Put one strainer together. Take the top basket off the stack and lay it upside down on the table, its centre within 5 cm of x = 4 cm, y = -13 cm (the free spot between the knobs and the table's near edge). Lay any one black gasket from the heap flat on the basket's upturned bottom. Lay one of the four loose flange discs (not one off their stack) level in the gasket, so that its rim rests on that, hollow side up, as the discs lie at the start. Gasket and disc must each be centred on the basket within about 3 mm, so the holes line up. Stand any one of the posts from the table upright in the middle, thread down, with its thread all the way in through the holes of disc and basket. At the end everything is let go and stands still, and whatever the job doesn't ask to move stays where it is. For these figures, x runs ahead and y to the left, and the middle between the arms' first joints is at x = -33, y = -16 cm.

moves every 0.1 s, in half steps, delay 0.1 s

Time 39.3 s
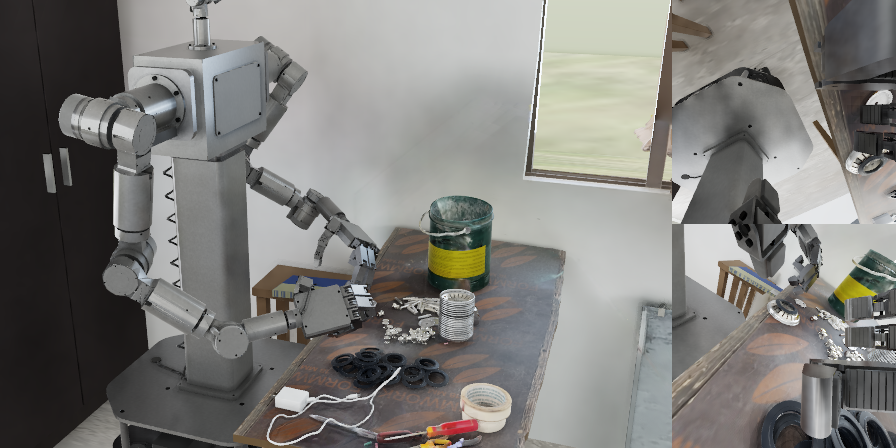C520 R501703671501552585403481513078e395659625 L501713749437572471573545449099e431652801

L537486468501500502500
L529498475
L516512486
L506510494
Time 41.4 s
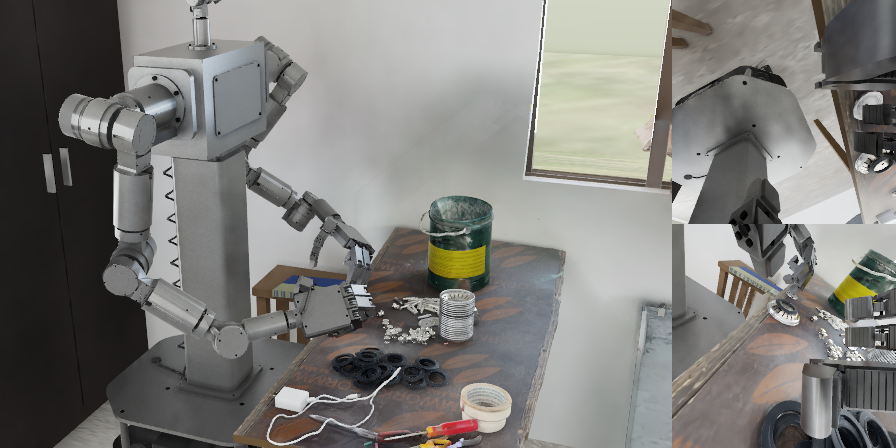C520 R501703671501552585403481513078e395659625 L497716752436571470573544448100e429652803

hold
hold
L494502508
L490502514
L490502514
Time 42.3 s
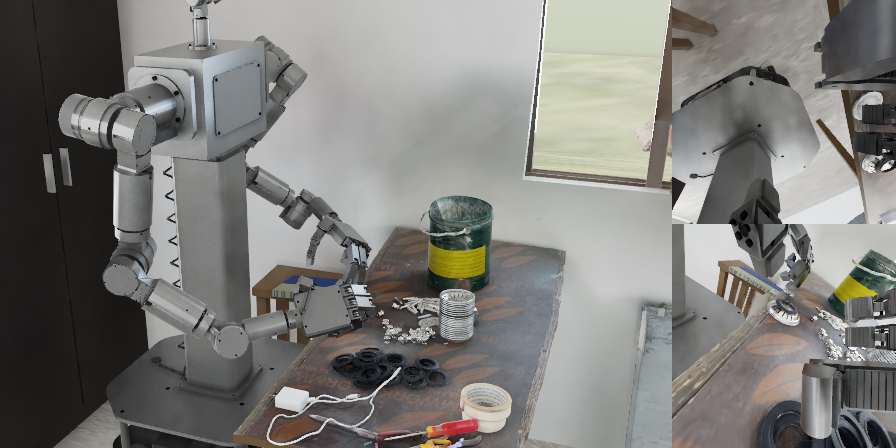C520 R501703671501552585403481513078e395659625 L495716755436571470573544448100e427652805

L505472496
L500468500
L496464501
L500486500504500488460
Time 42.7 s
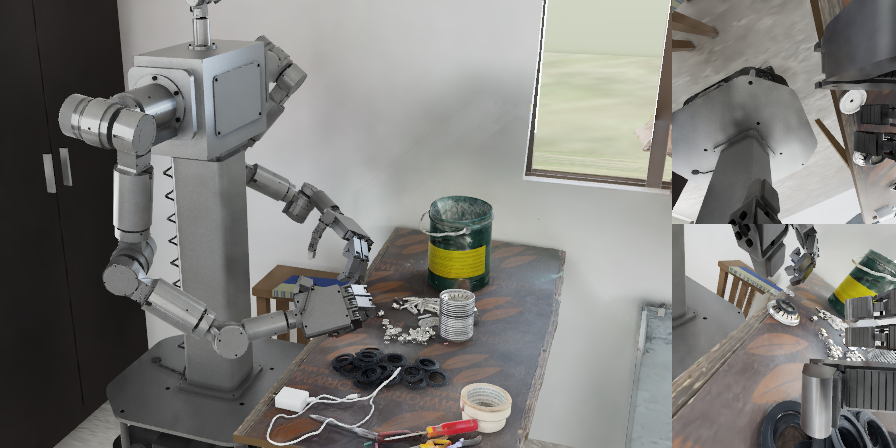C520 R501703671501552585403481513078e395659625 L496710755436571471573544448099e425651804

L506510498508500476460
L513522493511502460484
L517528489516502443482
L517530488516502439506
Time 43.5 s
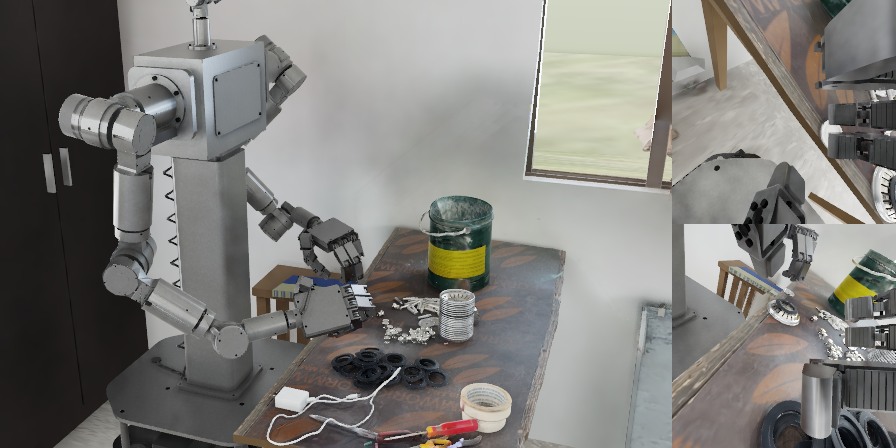C520 R501703671501552585403481513078e395659625 L503719753507600495585491449038e422648799

L524504485518504436500
L524502485516504439500
L522502486516504439500
L517506488514504450500
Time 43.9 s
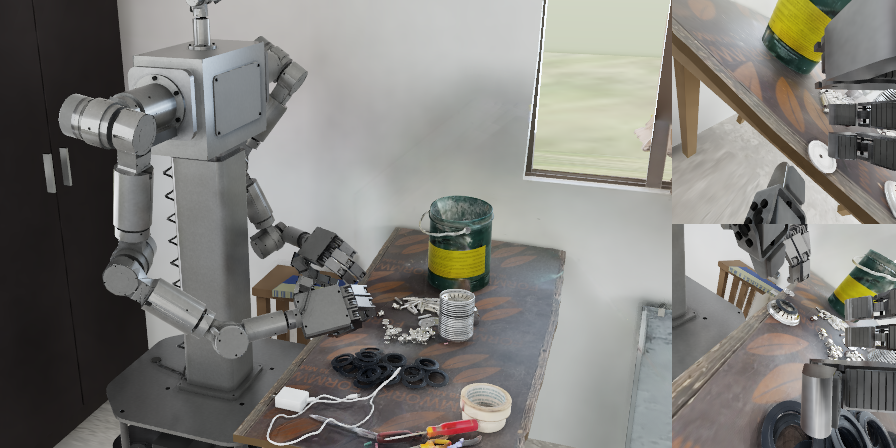C520 R501703671501552585403481513078e395659625 L508721749555583507571458443038e431652799

L516508490510504462500
L511518494505502479500
L506526498
L504514501
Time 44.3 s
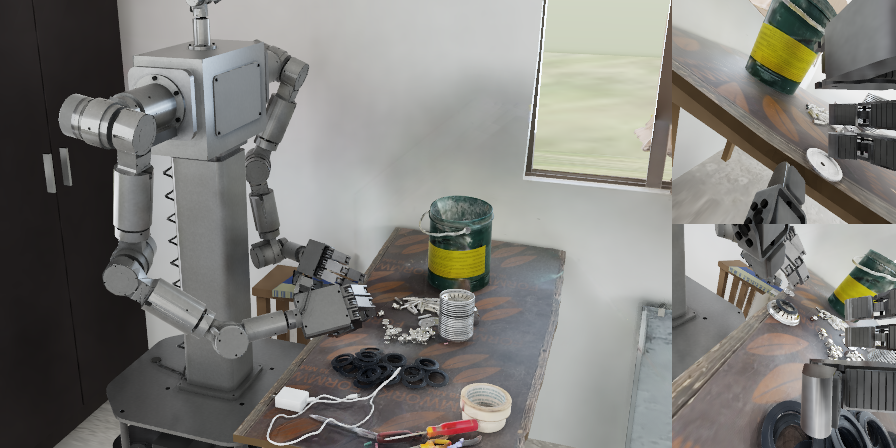C520 R501703671501552585403481513078e395659625 L510724748573567511558447438038e445656802

L504502499
hold
hold
hold
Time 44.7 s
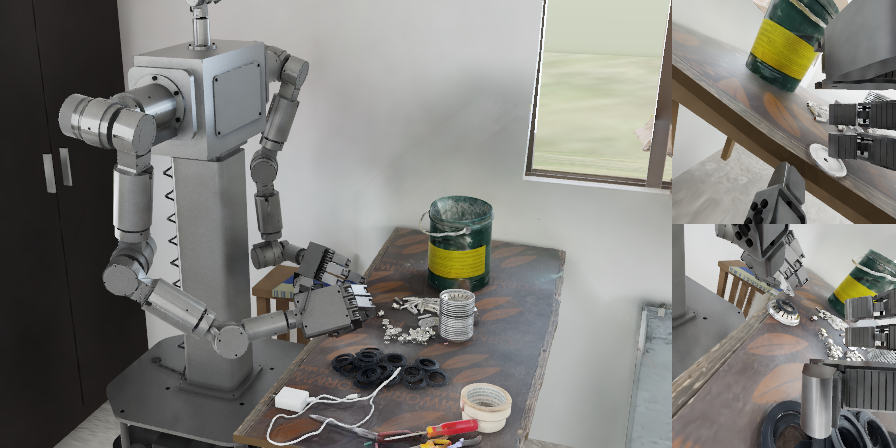C520 R501703671501552585403481513078e395659625 L511725747573568511558447439038e451657802

hold
L503508501
L503516501
L499512504
L494504506
L496502506
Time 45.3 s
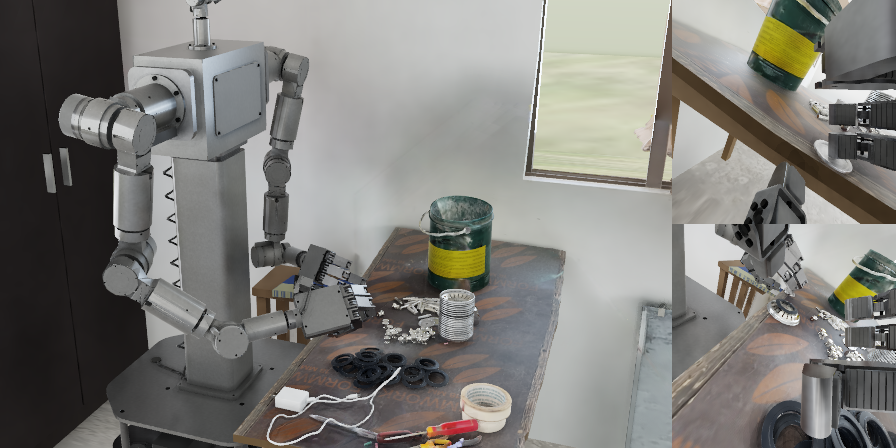C520 R501703671501552585403481513078e395659625 L511727748573567511558446439038e459658803

hold
hold
hold
hold
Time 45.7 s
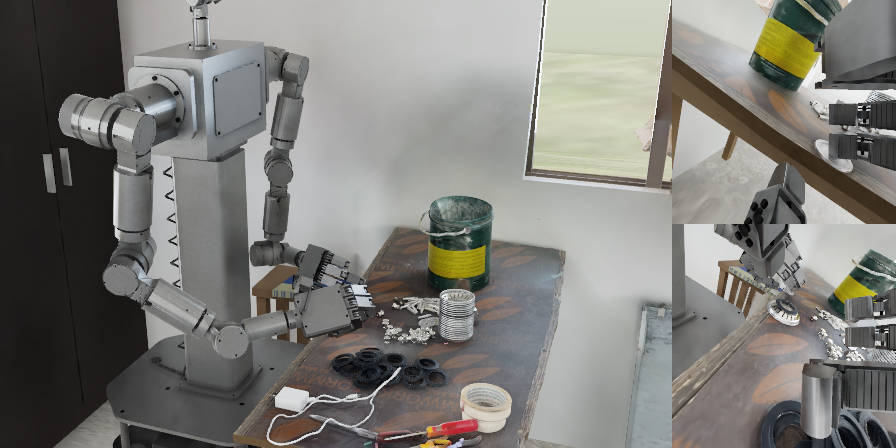C520 R501703671501552585403481513078e395659625 L510727749573567511558446439038e460658803

hold
hold
L494500502
L490500501
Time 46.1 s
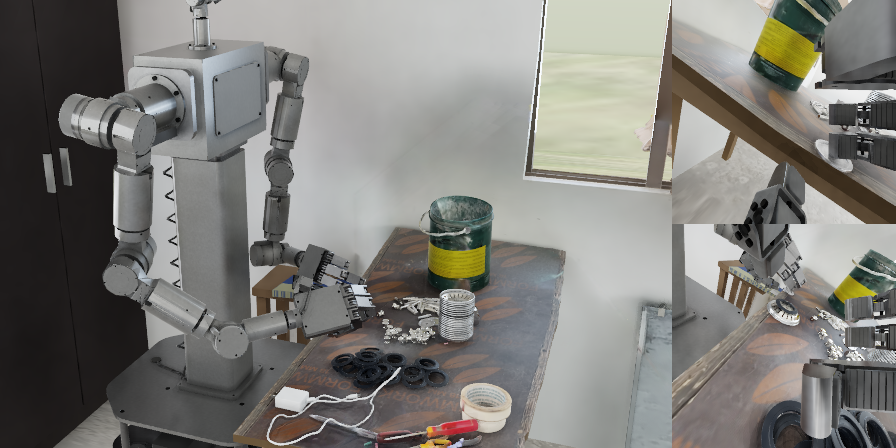C520 R501703671501552585403481513078e395659625 L510727749573567511558446439038e460658803

L501500496499500498488
L511502490499500498488
L510502488500500500496
L509502490500500500494
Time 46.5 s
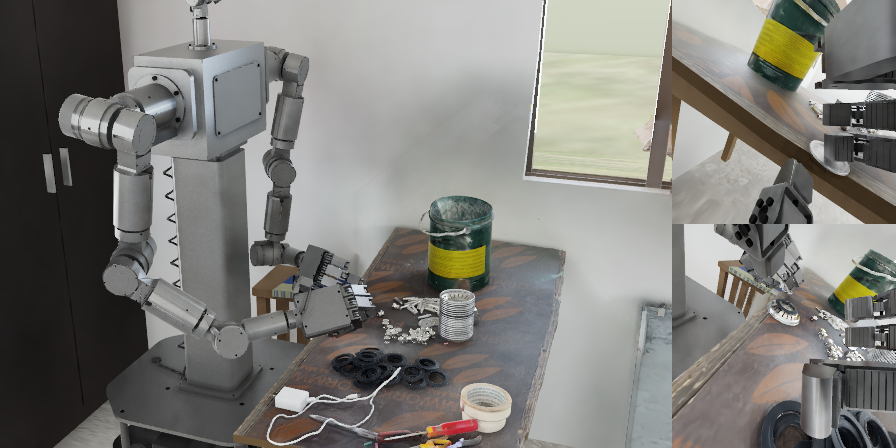C520 R501703671501552585403481513078e395659625 L511727748574566511558446439024e462658803

L508502493500500500494
L508502493500500500495
L508502493498500501495
L507502491498500501494
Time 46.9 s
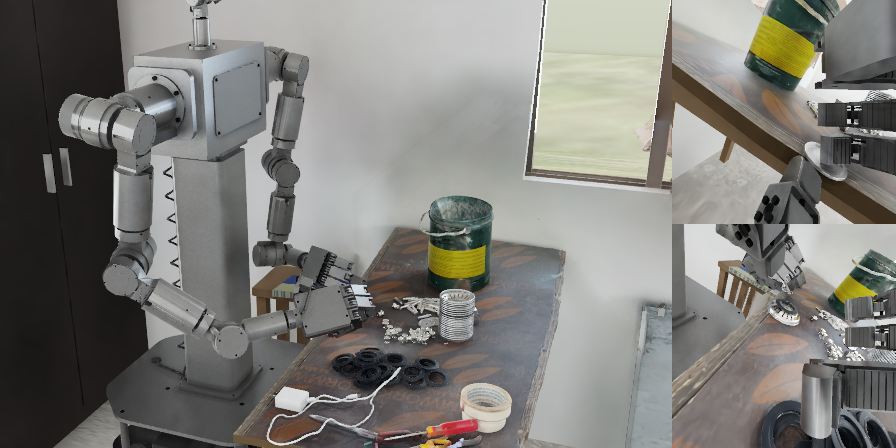C520 R501703671501552585403481513078e395659625 L513727746574566511558446439011e464658802

L504502494500500500494
L501502497500500500495
L500500500
L500498500
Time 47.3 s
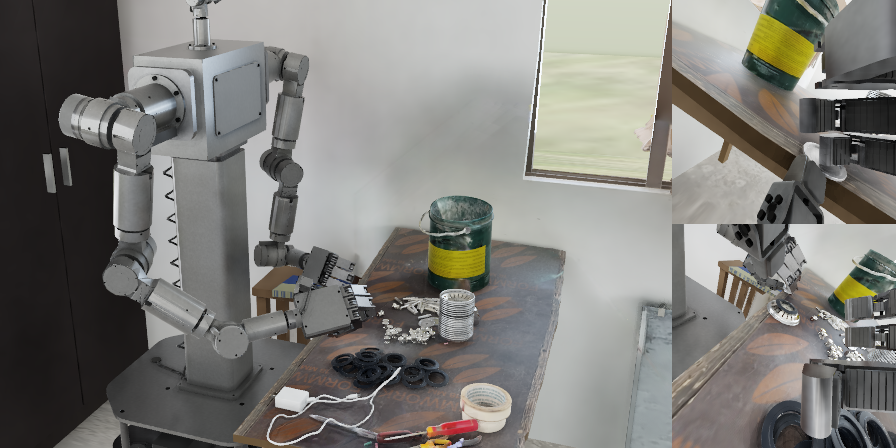C520 R501703671501552585403481513078e395659625 L514727745574566511557446438000e464658802

L500488500
L498488501
L500484500
L497466499
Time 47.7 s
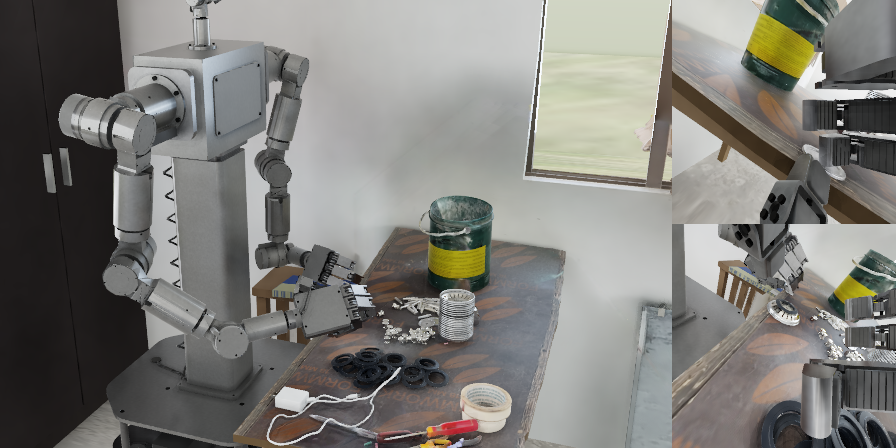C520 R501703671501552585403481513078e395659625 L514726745574567510558446438000e456657799

L496454501e424478461
L496472501
L496498501
hold
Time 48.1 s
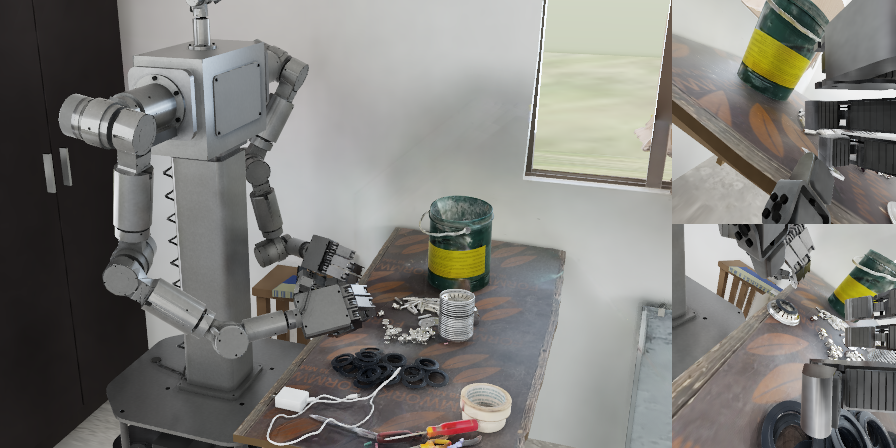C520 R501703671501552585403481513078e395659625 L513719745574567511558446439000e443654793

hold
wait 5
L498492484503504501500
L496486465503508503500
L494474441506514506500
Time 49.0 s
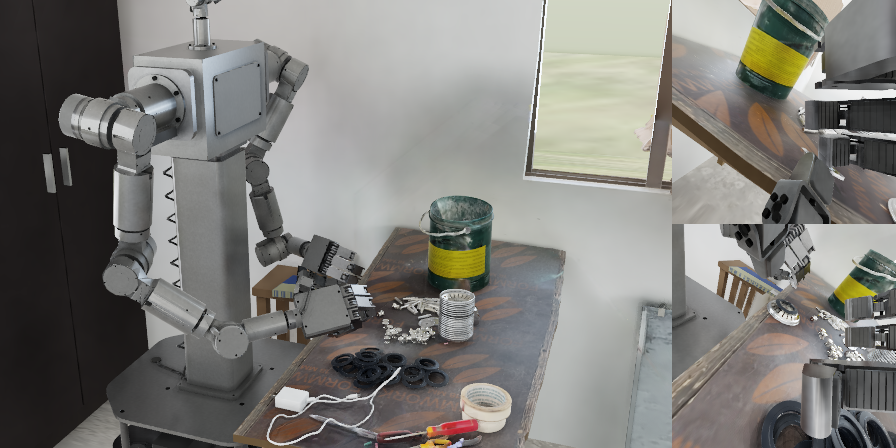C520 R501703671501552585403481513078e395659625 L513718743573567510557448437000e442653791

L490468425511518507500
L489472417511518507500
L490480412510520511500
L492490412512520509500
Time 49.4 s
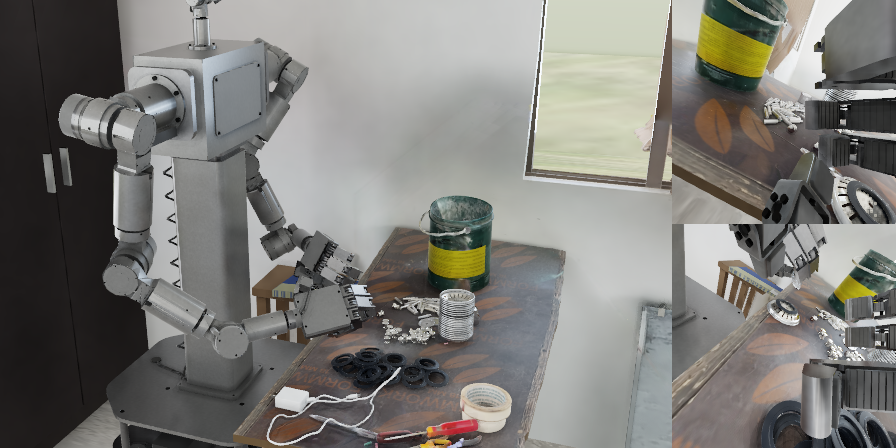C520 R501703671501552585403481513078e395659625 L511713726570572505550456426000e437647784

L490498412512520509500
L493510426509518507500e516502498
L495518440508514504500e524510506
L498526471505508502500
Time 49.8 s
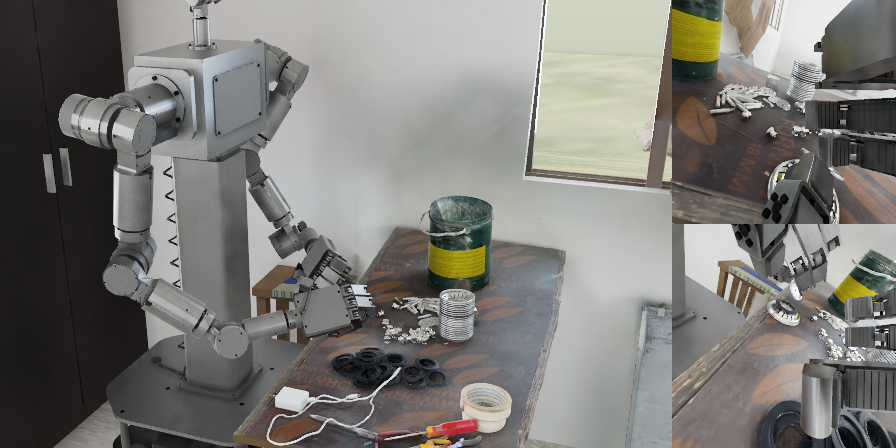C520 R501703671501552585403481513078e395659625 L509713708566575501542465416000e439645780

L500526494
L503514501
L503504501
hold
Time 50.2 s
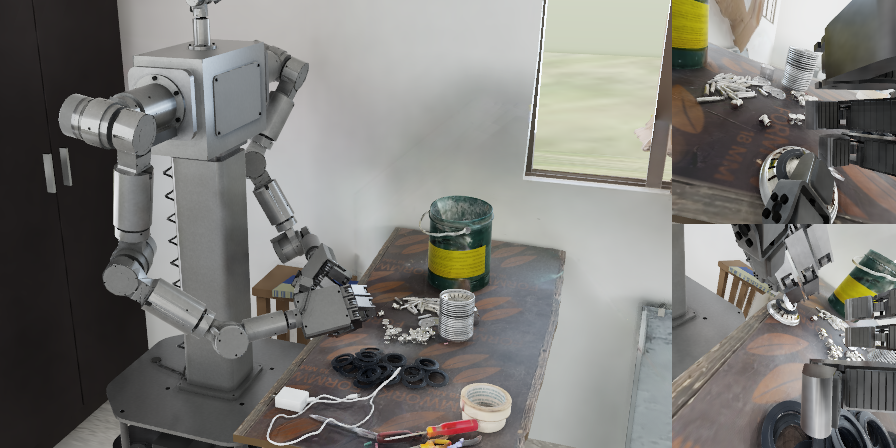C520 R501703671501552585403481513078e395659625 L508717706565576500540466415000e443647780

hold
hold
L501500504
L505502507
L503502503
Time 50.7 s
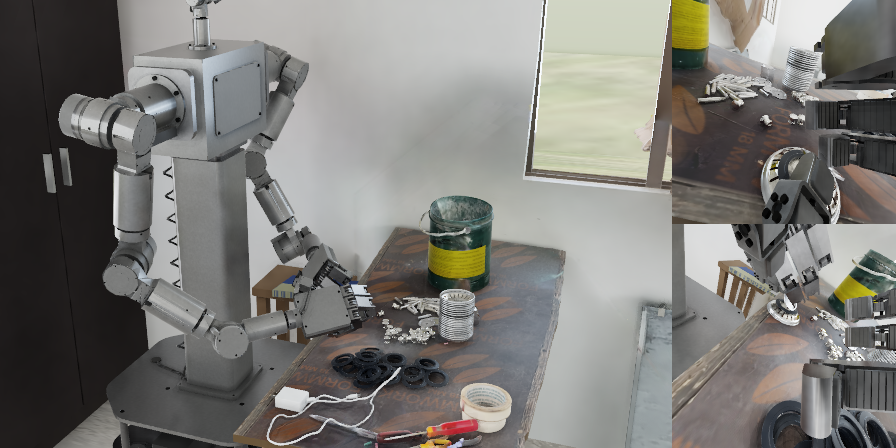C520 R501703671501552585403481513078e395659625 L509718707565576501540467415000e443647781

hold
hold
hold
L498498501500500500514
L496496499500500500514
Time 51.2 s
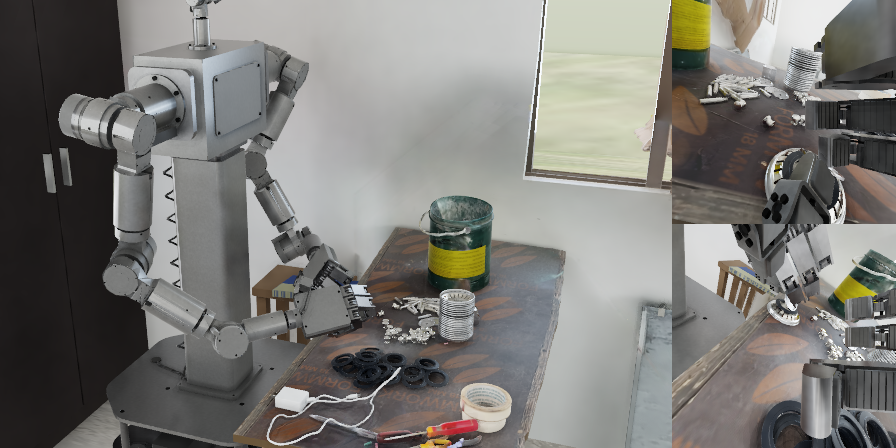C520 R501703671501552585403481513078e395659625 L509718707565576501540467415002e443647781

L491494503500500500515
L486496507500500500509
L484494508500500500511
L483492512500500500508
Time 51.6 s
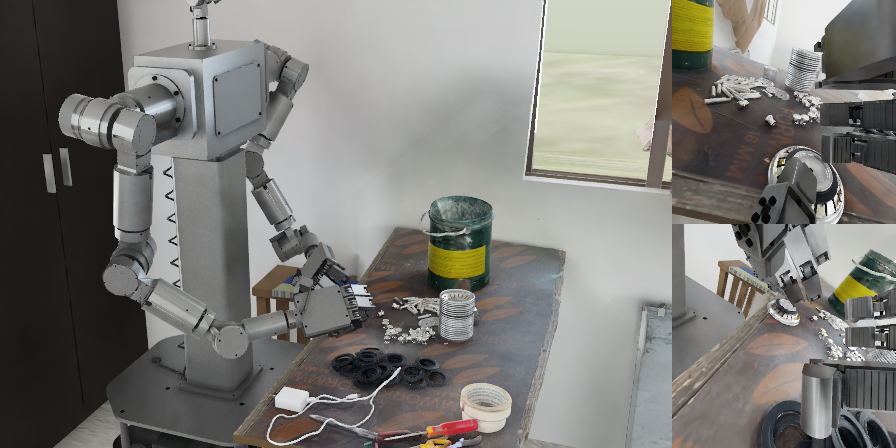C520 R501703671501552585403481513078e395659625 L507717708565576501540467415021e440647781

L481486513500500500511e466498517
L481482513501500502509e462496518
L488470515
L493460517
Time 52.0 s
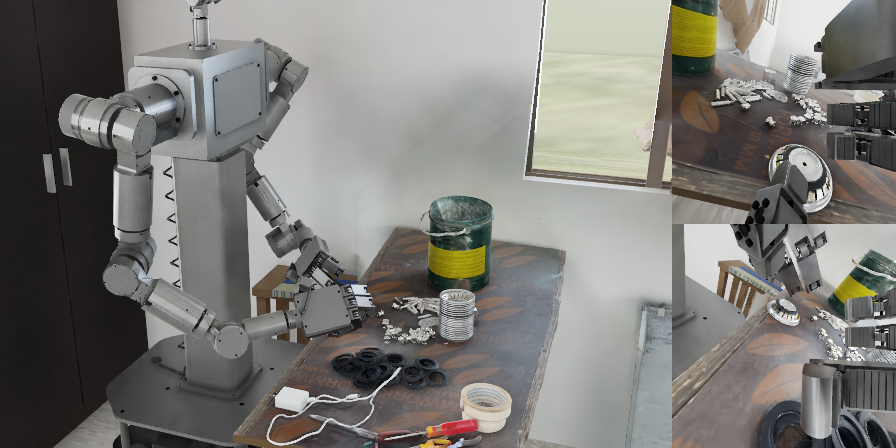C520 R501703671501552585403481513078e395659625 L504713711565576501540467415034e434645783

L520462538502488523540
L544470557504476545540
L561480563504472552532e499498498
L564494566504470558520e522514507
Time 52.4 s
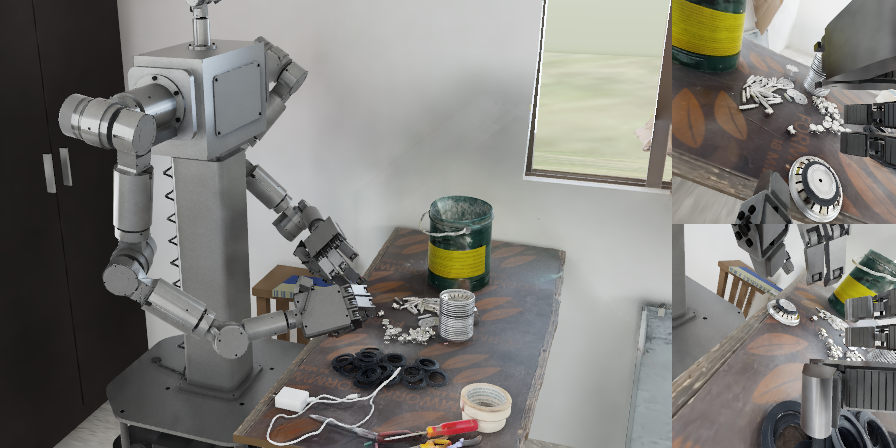C520 R501703671501552585403481513078e395659625 L509706720543590508556480420078e430642781

L569498569505470556507
L568502571506472557500
L568506571506472557500
L568508571507472555500e590526508
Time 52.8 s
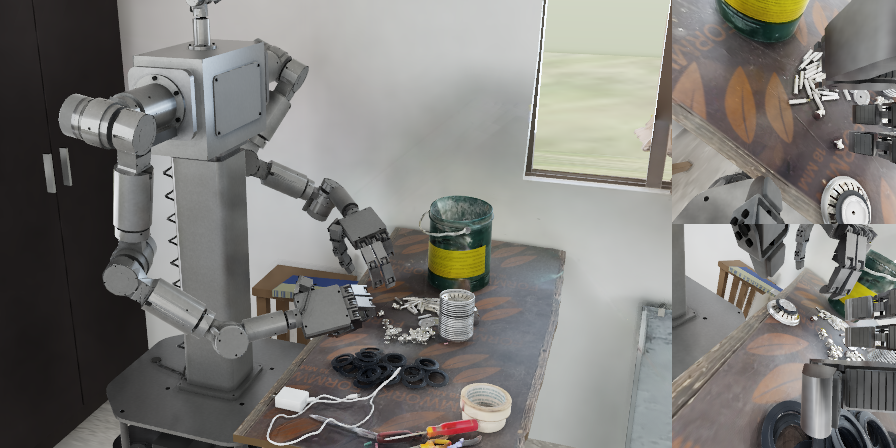C520 R501703671501552585403481513078e395659625 L523706735493599515575515436090e440646780

L554522557506478540500e577524519
L540536541505486526500
L516536520501494515500
L506530506
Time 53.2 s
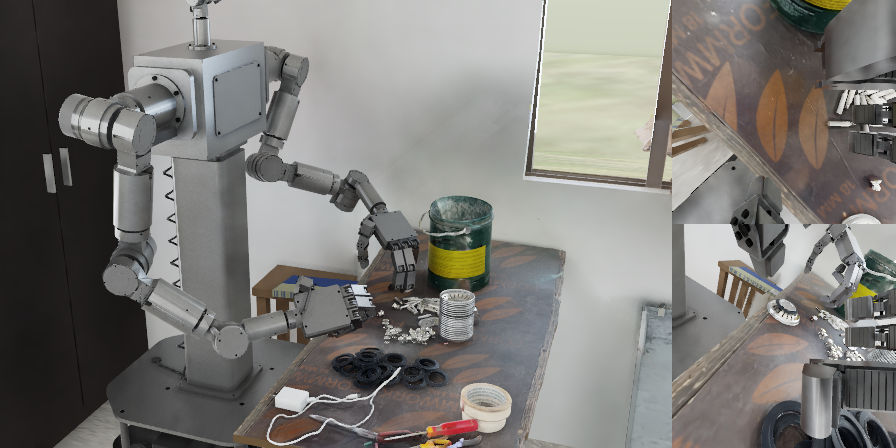C520 R501703671501552585403481513078e395659625 L533712745464592515576539448090e455650782

L500518500
hold
hold
hold
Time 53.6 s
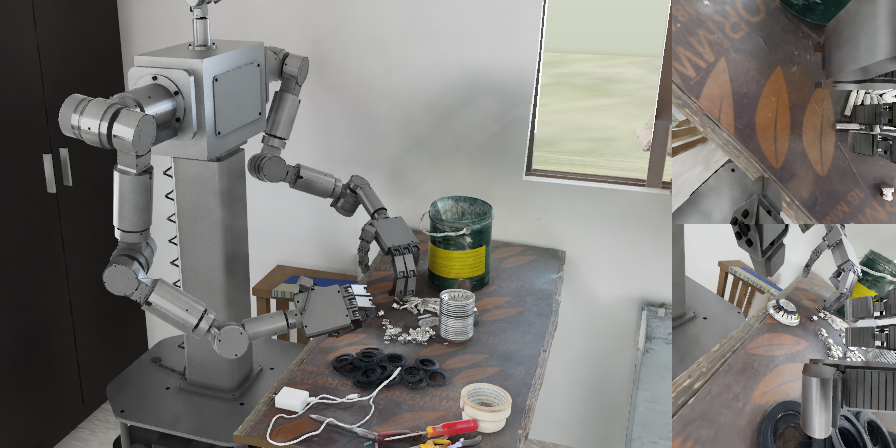C520 R501703671501552585403481513078e395659625 L533716746463591516575540447090e456650783

hold
L499508498
L499516498499502498500
L495510504499504498500
L489504510500506500500
L487502507500512500500
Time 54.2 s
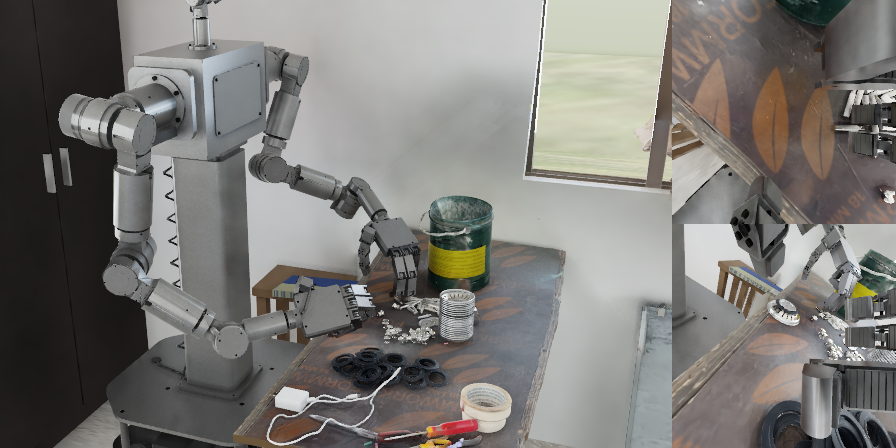C520 R501703671501552585403481513078e395659625 L533717746465592516575538446090e457651784

L487500500500518500500
L487500500500520500500
L490502501502522499500
L491502503502522499500
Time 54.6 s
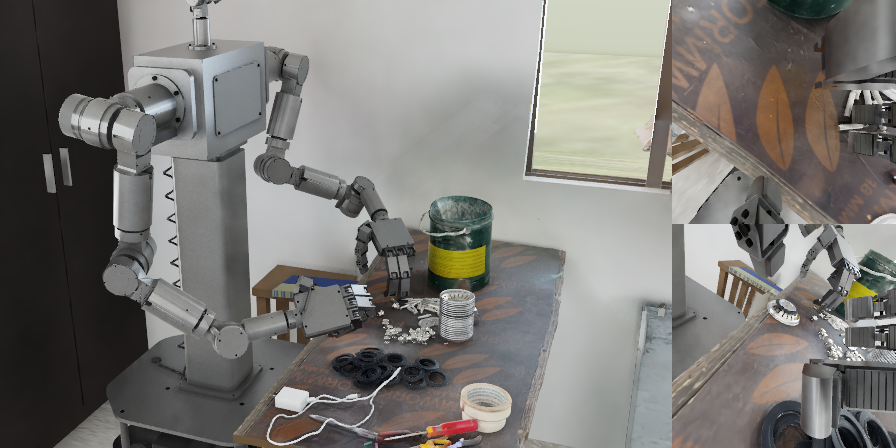C520 R501703671501552585403481513078e395659625 L531717747468593520567537436090e460653788

L489500506501520502500
L489500504501520502500
L491500503500520500500
L491500503500520500500
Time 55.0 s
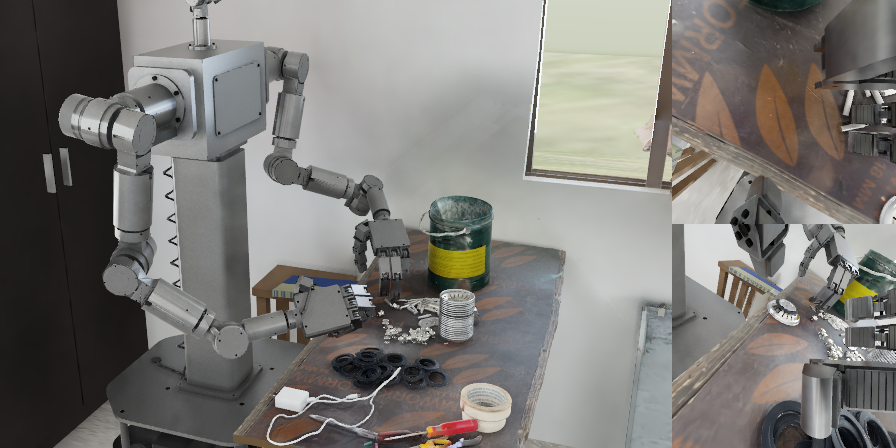C520 R501703671501552585403481513078e395659625 L528717747471592525556538427090e465654792

L491500503502520499500
L491502503502520499500
L491502503500522500500
L491500503500522500500
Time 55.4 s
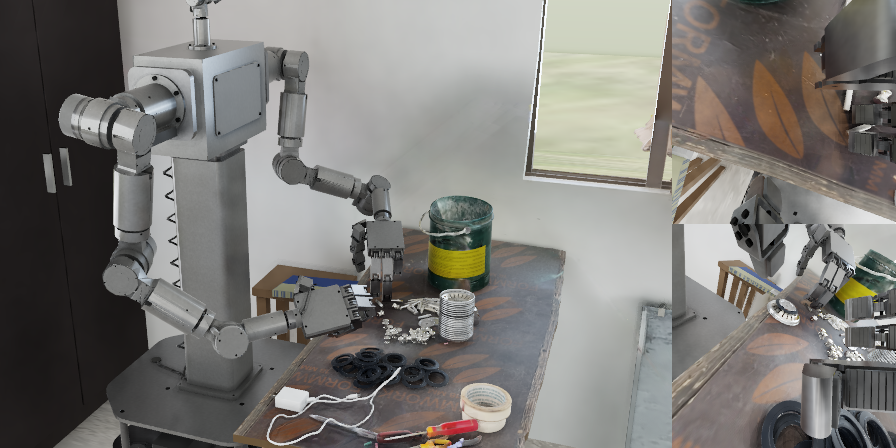C520 R501703671501552585403481513078e395659625 L525717748475592530544539419090e470654796

L491498505500520500500
L491500505500520500500
L492500507502520499500
L492500507502520499500
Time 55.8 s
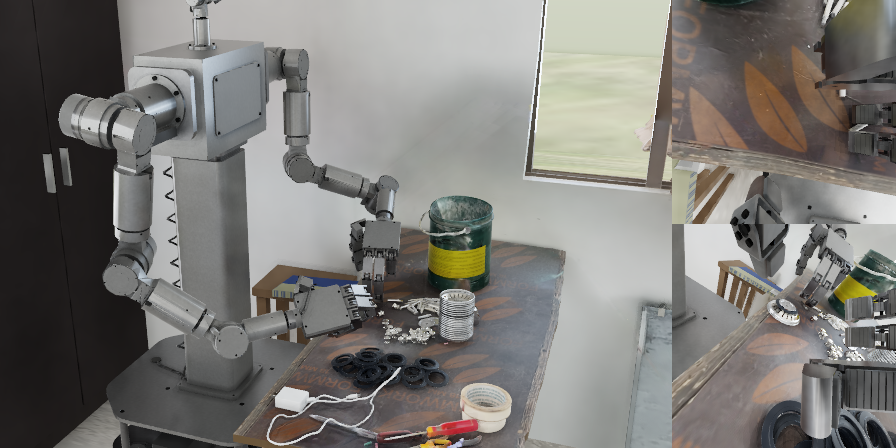C520 R501703671501552585403481513078e395659625 L523717749480592534531538413090e476654799

L492500507500520500500
L483498511500518500500
L475500513500516500500
L471500513501508502500
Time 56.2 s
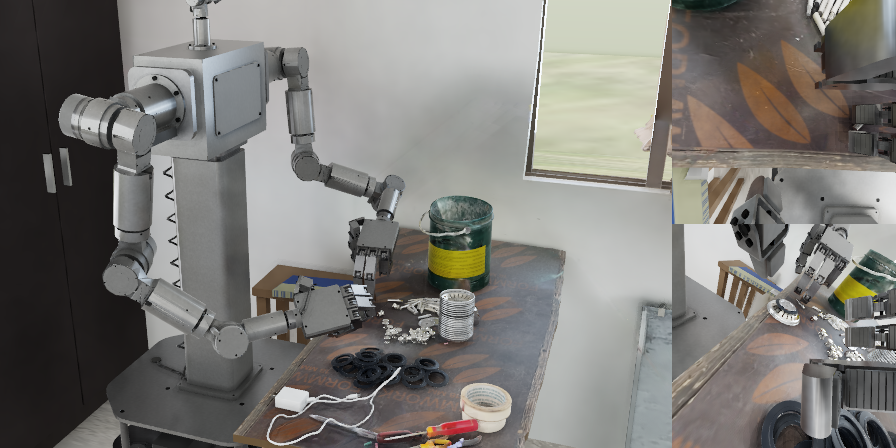C520 R501703671501552585403481513078e395659625 L520717751486592536518538409090e479653801

L468500511
L472502510
L476500509
L481500507
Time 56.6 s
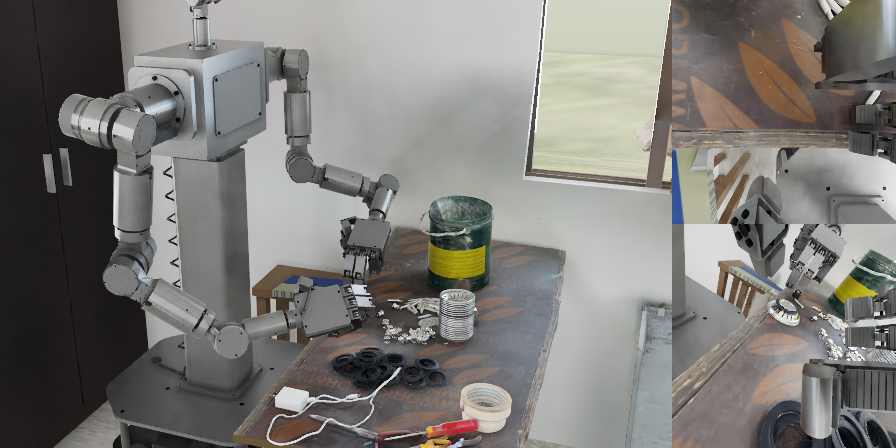C520 R501703671501552585403481513078e395659625 L515717754486592538516539409090e475655802

L485502505
L492500503
hold
hold
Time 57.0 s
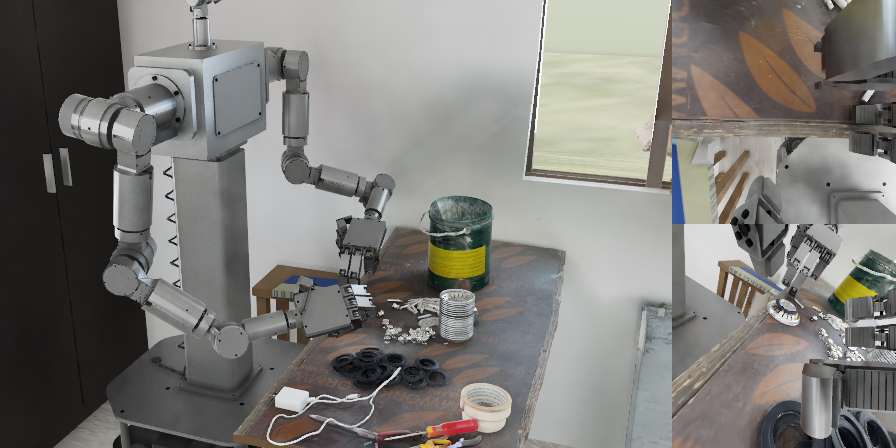C520 R501703671501552585403481513078e395659625 L512717755486592538515539409090e472656803

hold
L500480500
L503458501
L542468491499488498500
L581486482497478499500
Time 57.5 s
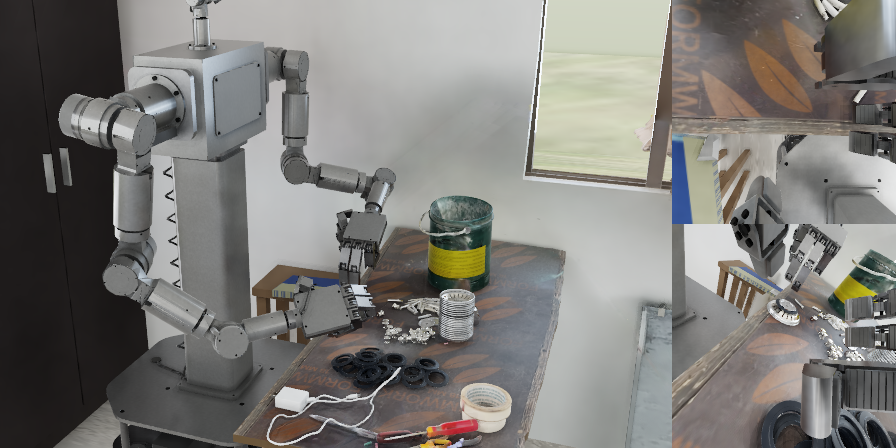C520 R501703671501552585403481513078e395659625 L514712755485592537517540410090e473655802

L588496479498476501500
L584502478498478501500
L558512484500488500500
L535518490
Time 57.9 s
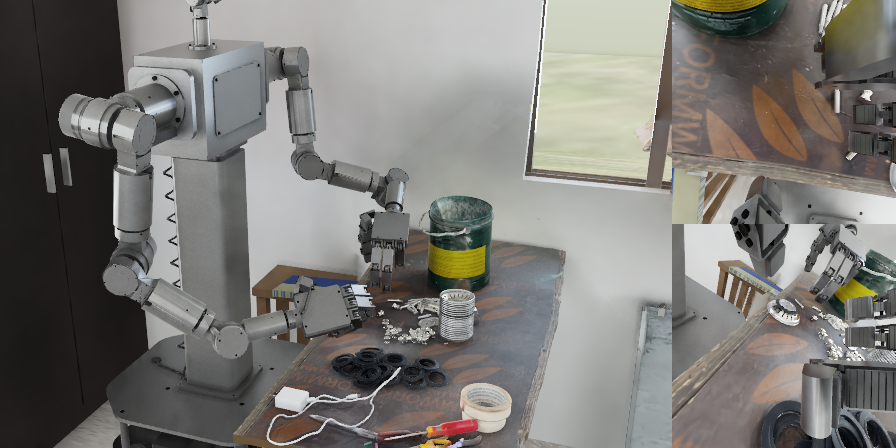C520 R501703671501552585403481513078e395659625 L531712749479592532531538413090e482652799

L514510497
hold
hold
hold
